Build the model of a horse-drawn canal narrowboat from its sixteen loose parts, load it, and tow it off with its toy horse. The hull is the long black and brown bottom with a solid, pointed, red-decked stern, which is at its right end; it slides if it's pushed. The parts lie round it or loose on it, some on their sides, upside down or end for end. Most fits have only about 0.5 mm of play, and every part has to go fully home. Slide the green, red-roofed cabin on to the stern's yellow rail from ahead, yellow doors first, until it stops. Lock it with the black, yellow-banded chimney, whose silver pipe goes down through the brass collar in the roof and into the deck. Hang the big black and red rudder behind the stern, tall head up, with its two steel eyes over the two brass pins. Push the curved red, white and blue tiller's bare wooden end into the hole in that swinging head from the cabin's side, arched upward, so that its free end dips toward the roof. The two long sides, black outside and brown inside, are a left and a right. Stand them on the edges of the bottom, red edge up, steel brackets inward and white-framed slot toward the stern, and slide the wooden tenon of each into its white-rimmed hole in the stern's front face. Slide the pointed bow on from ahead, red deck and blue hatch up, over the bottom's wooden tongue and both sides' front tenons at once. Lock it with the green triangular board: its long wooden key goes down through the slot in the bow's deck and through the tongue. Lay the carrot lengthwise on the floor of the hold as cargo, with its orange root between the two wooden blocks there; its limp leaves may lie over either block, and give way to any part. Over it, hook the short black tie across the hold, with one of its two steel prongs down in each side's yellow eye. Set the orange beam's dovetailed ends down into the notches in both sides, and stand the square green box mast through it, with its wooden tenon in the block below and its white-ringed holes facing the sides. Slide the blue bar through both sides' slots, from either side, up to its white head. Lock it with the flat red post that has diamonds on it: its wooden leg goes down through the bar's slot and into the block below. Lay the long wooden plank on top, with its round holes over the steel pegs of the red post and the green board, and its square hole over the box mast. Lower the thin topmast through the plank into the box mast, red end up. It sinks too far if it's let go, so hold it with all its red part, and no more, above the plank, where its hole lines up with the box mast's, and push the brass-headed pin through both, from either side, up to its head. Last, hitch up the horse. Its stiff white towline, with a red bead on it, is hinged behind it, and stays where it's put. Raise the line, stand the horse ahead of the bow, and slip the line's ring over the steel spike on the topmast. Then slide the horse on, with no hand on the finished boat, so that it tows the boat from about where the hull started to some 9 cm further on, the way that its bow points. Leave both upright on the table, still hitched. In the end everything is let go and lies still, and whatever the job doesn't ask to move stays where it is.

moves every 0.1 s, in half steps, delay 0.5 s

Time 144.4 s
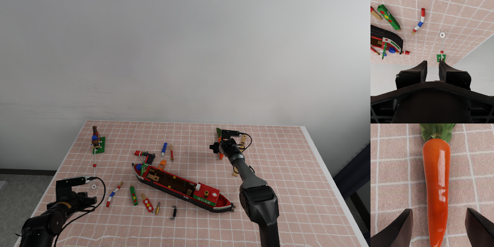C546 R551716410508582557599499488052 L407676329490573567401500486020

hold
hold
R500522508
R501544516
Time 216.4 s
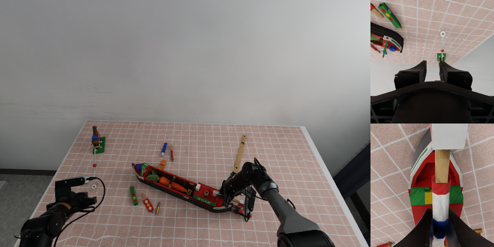C546 R536702340466593511460496408011 L408676329491573568401501485022

R510508492
R508508492
R508508492
R508508492
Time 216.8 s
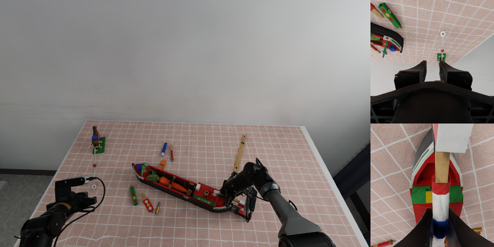C546 R537702340465593512460497408011 L408676329491573568401501485022

R510508492
R508508492
R508508494
R508508494
R508508494
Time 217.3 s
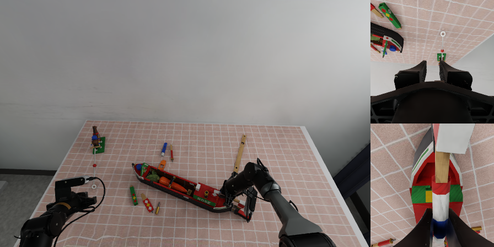C546 R537701339464593512460496408011 L408676329491573568401501485022

R508506494
R506506496
R506506496
R506506496
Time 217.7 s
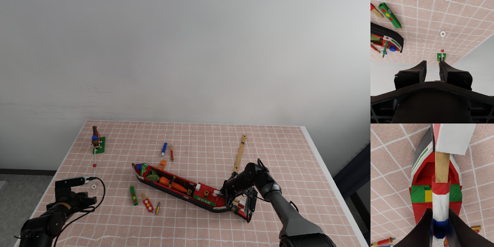C546 R537701339464592512461497408011 L408676329491573568401501485022

R506506496
R506506496
R506506496
R506506496
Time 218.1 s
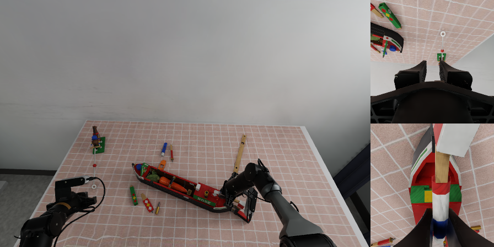C546 R537701339464592512460496408011 L408676329491573568401501485022

R506506496
R506506496
R506506496
R496504500
R488504505
R484502509500500498490
R480502509
R477502511
R473500515
R467496520
R465496520504498504490
R467496518504498504490
R471492515506498506490
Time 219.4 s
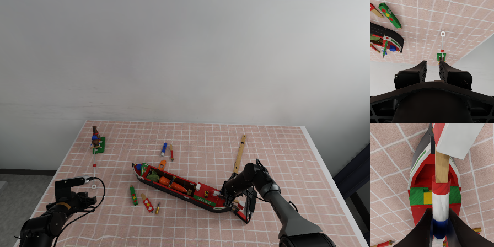C546 R537702339465593511460496408011 L408676329491573568401501485022

R473488517506498506490
R473488517508498506490
R473488517508498504490
R477490515506500504490
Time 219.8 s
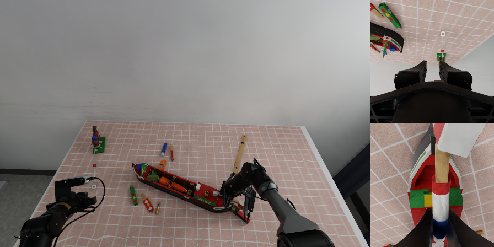C546 R536703339467594510459495409011 L408676329491573568401501485022

R485492513504500504490
R492496506
R494498502
hold
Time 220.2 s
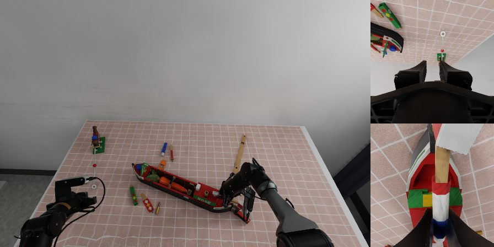C546 R535703339467594509460495408011 L408676329491573568401501485022

hold
hold
hold
R508500492500512500490
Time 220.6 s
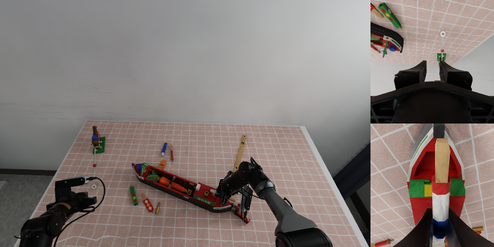C546 R533703341465593511461497408011 L408676329491573568401501485022

R515500481500522500490
R521500473498522502490
R522500469498516502490
R517500477498508500490
R515500479500502500490
R515500481500498500490
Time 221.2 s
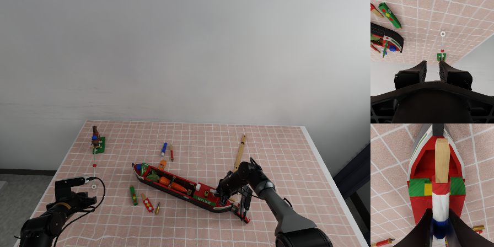C546 R533703341465593513458497409011 L408676329491573568401501485022

R517500479500496500490
R515500479500494500490
R513502485498492500490
R514502491498490498490
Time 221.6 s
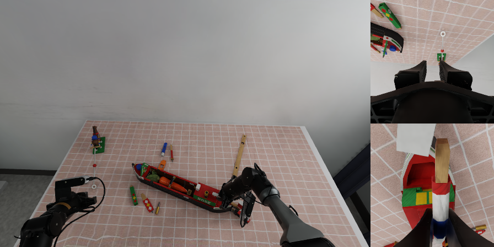C546 R535702337466593514452496412011 L408676329491573568401501485022

R512502495498488498490
R512502501498488498490
R510502502498490500490
R508502498498494500490
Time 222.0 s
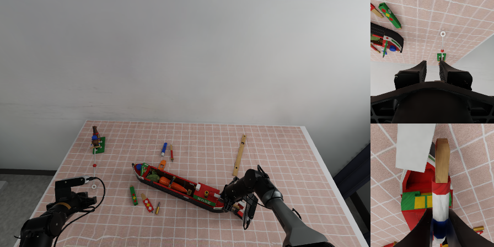C546 R536702335465593515453496412011 L408676329491573568401501485022

R506502496
R504500494
R504500494
R504500494
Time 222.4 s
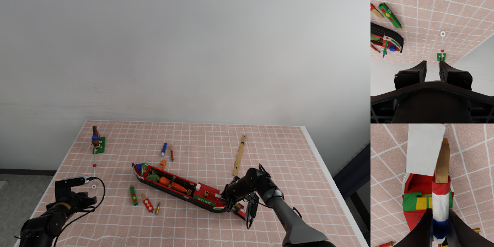C546 R538702336465593513457497410011 L408676329491573568401501485022

R504500496
hold
hold
R490500508500508500490
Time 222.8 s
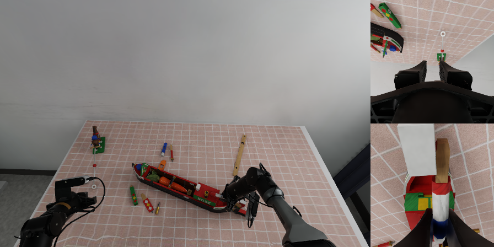C546 R538702336465593513459497409011 L408676329491573568401501485022

R481500515500516498490
R483500515500516498490
R485500517502508498490
R487502521
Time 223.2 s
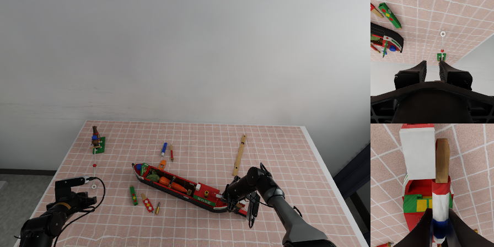C546 R538702335464593512459496409011 L408676329491573568401501485023

R487502521
R491502516
R495500514502492498490
R499500514502486498490
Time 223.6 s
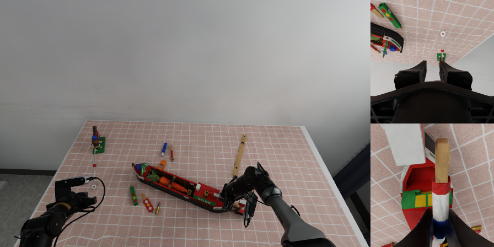C546 R536702336464593512454494411011 L408676329491573568401501485023

R504500508502488498490
R510502496500492498490
R512502493
R508502496
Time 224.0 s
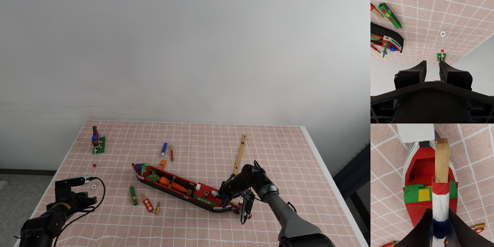C546 R534702339464593513454494411011 L408676329491573568401501485023

R504502494
R502502494
R502502494
R502502494
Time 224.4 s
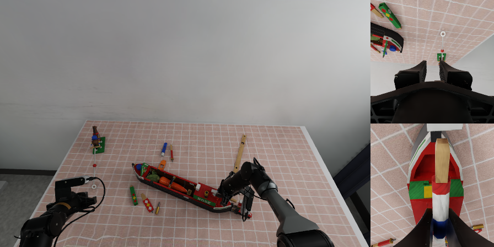C546 R534702340464593512459495409011 L408676329491573568401501485023

R502502496
hold
hold
hold
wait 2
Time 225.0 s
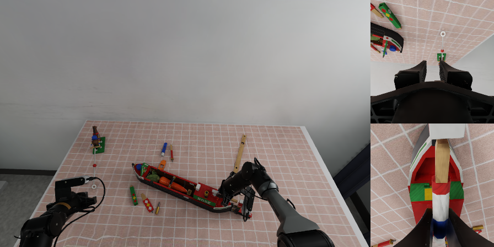C546 R535702340464593511459495409011 L408676329491573568401501485023

R506502498502498498490
R510504496
R508502498
R506500502
R504500504
R504500504
R502500504
R502500504
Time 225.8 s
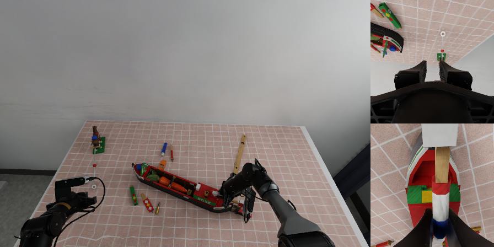C546 R535702339464593511460495409011 L408676329491573568401501485023

R500500504
hold
R500500504
R500498506
R500498506
R500498506
R500498506
R500498506
R500500506
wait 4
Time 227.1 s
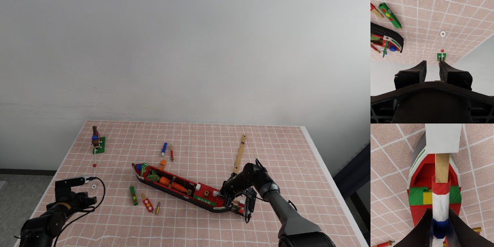C546 R536702339465593511460496408011 L408676329491573568401501485023

hold
R500500500
R502500498
R504500498
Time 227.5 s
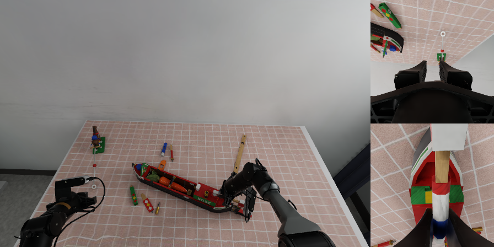C546 R536702340465593511460496409011 L408676329491573568401501485023

R506502498500502498490
R508502496
R510502496500504500490
R510500494
R508500494
R508502494
R508502494
R508502494
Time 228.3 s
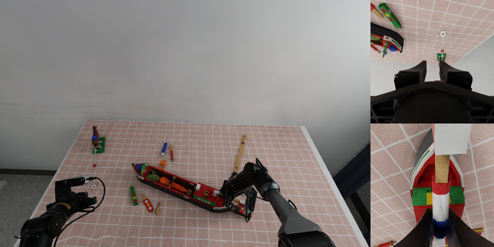C546 R537702340465593511460496409011 L408676329491573568401501485023

R508502494
R508502494
R506502496
R506502498
R506502498
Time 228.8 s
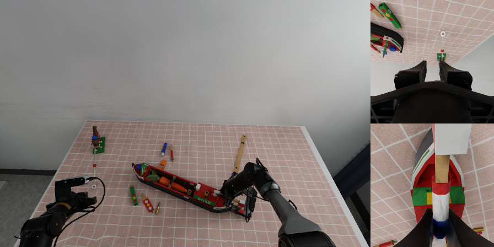C546 R537702340465593512459496409011 L408676329491573568401501485023

R506502498
R506502498
R504502498
R504502498
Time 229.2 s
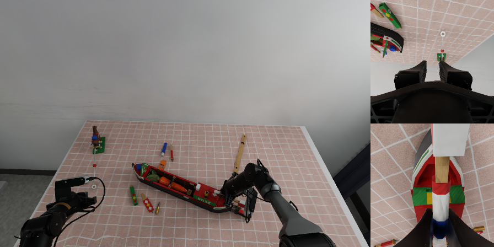C546 R537702340464593513458496409011 L408676329491573568401501485023

R502504498
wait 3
R502502496
R504502494500496500490
R507504490500494500490
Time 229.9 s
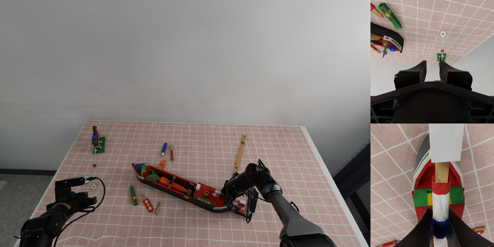C546 R538702339465593513457496410011 L408676329491573568401501485023

R507504490498492500490
R507504490
R512504491
R512504491
R512502493
R512502493
R506502496
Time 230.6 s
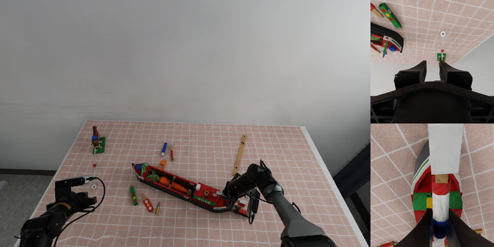C546 R539702338465593512460496409011 L408676329491573568401501485023

hold
hold
hold
R494498502502500502516 L507480528500504500500
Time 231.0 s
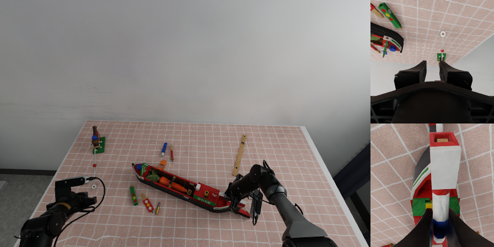C546 R542702337465593511461496408011 L408676329491573568401501485023

R488496507504498502516 L513460555500508500500
R496472504504498502511 L524442587500512500507
R500446504504500502500 L533444606498512498507
R492432508508492506500 L548454622494514498507
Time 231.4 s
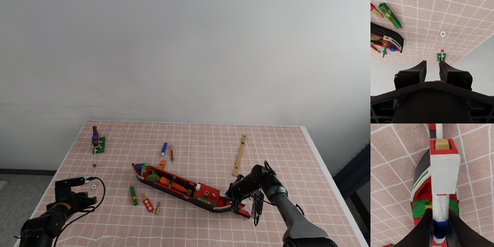C546 R542702337465593511461496408012 L408676329491573568401501485023

R483428513514484507500 L557464631492516498505
R463438524525470511500 L569486635488516499506
R446446533533456514500 L577498632488516499500
R434446539541446518500 L586522624486516501505
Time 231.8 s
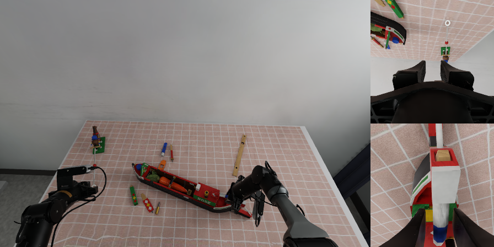C546 R544703336466593510462496408026 L410668338494572570401501490027

R426446542549440520500 L590538618484516501500
R422446544555436517500 L595558605482516501506
R422446548559434517500 L599570595482516503500
R422446548563434515500 L602586579480514503505
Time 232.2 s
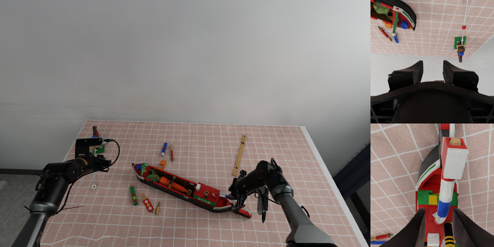C546 R544695338464592513472502404026 L420663360502575566400503499035

R422446546565436515500 L604596569480514505500
R424448542569438513500 L601606553480514505500
R426450542571440511500 L598614543480514507500
R430454539573442508500 L590612530480512507500
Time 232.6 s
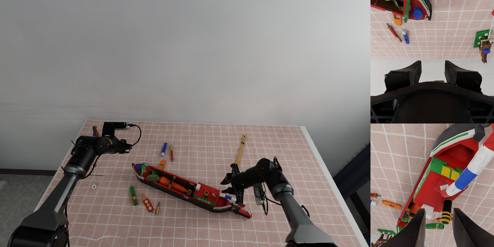C546 R537690342451585519504524403026 L435669380508581559400503509042

R434460537572446506500 L583610520480510507500
R438468535574448504500 L571602509482508507500
R440472533576450502500 L562594503484508507500
R444480535578456500500 L546582504490506506500
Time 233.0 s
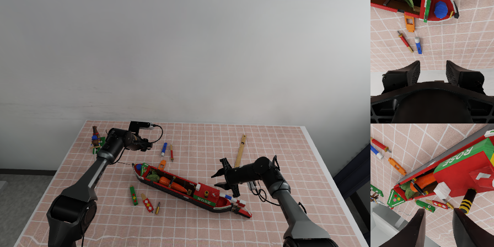C546 R528686348439575526534554423026 L452686391512587548402503518045

R448484535578460498500 L530574507494504504500
R456492534572466496500 L516546507
R460498532564470495500 L508522510
R467494522542482498500 L504504510
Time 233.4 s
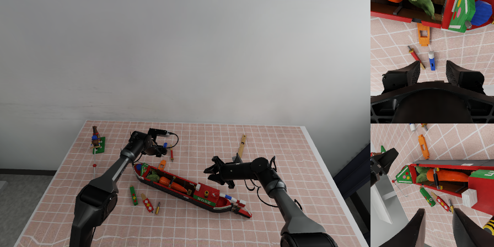C546 R521683354429563532552577464026 L466704394512592537403502524045

R473486511524492501500 L504496508
R476480505510498506500 L504498508
R478478505506498506500 L504498506
R478476503504498506500 L504498506
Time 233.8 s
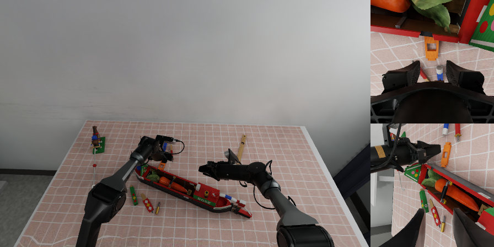C546 R517685359423552538559581509026 L470716394510594532404502526045

R478476503504498506500 L504500504
R482478505502500506500
R490482506
R496488504
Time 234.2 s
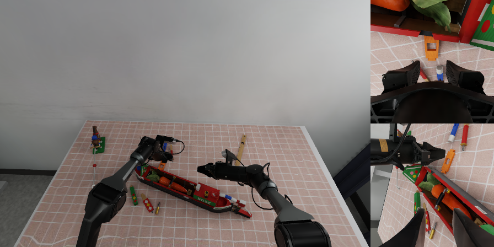C546 R515687360423549539560577522026 L470716394510594532404502526045

R498494502
hold
hold
hold
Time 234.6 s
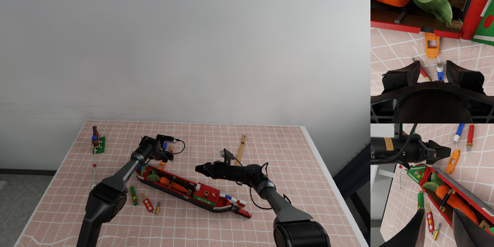C546 R513685360421548539558578523026 L471716395510594534404501526045

hold
L502526502
L504552508
L504560510
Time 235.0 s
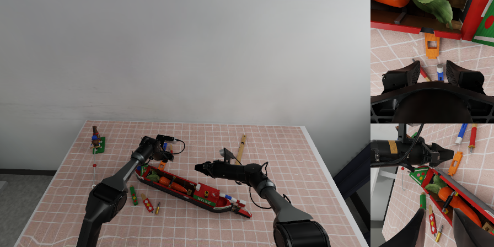C546 R513684361421547540558578523026 L471716395510594533404501526045

L502560508
L500542504
L496526504
L496512502
